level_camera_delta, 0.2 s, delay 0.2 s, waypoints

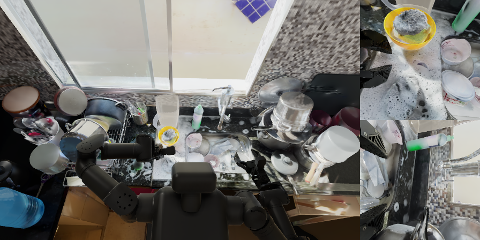R 410 1168 514, -18 35 92, 98 1 19, 95. L -94 1245 531, 19 87 45, 14 42 -89, 27. Camera 1413, 2 85 53, 100 -2 0

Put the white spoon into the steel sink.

R500501500500500500499 L480507514505503502501
